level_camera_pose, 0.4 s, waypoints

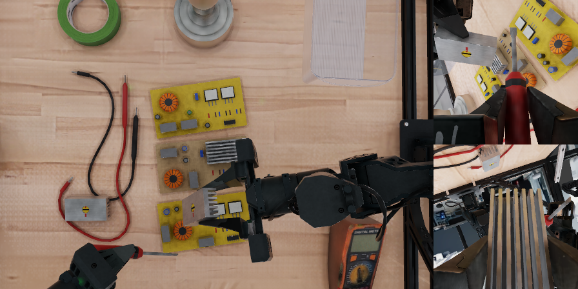R 1 535 -81, -95 24 -18, 9 -34 -94, 44. L -116 518 -148, 61 68 40, -43 71 -56, 17. Camera 704, 4 100 3, 100 -4 0
R500634230405524482509466406044 L471630213561568540457571444017

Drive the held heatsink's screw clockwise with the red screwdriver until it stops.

R500634230405524482509466406000 L470636201563574524458559431000
